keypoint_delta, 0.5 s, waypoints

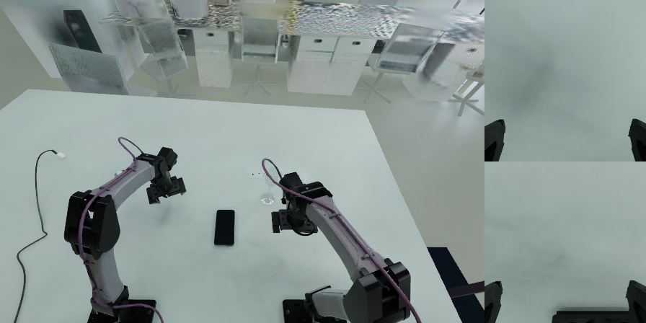R 181 716 290, 0 100 3, 100 0 0, 89. L -282 778 449, -2 100 8, 91 -2 41, 89. Camera 882, 2 77 64, 100 -2 0

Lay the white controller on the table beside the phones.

R500500500495500500504500500 L318481572456493558473490512
